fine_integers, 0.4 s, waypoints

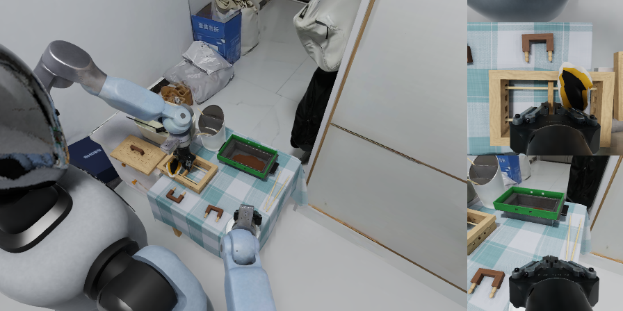R 436 -176 70, 72 25 -64, 33 -94 0, 2. L 473 144 25, 0 1 -100, 1 100 1, 10. Camera -26 -387 1001, 53 33 -78, 52 -86 0
43597,-17570,7030,-26902,-4583,-12523,164,47276,14404,2459,168,31403,118,974

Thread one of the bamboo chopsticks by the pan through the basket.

45766,-20269,5936,-28034,-1553,-13011,140,47263,14406,2457,161,31404,114,0
